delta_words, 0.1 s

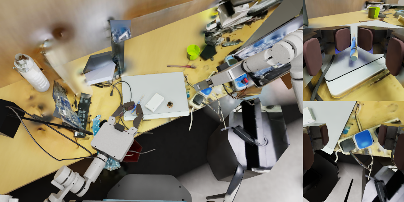R 247 1072 519, -29 93 24, 86 14 50, 101. L -74 1193 456, 45 17 88, 89 0 -46, 13. Camera 1241, 0 93 37, 100 0 0

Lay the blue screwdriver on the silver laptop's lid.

R right 0 L left 1 down 2 away 2 tipaway 0 close 1
